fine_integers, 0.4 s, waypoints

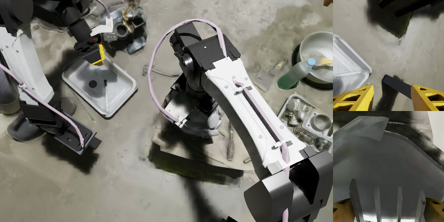R 250 17 463, 2 -2 -100, 14 99 -2, 65. L 248 363 356, -21 -59 -78, -63 -53 57, 37. Camera 39 -24 1064, 23 14 -96, 52 -85 0
25025,1678,46261,2121,31175,-264,6532,24839,36311,35637,22810,-9235,318,3731

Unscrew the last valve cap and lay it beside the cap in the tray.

24692,1891,46372,1718,31318,-153,2425,26343,29671,41378,20795,-10575,2023,3748
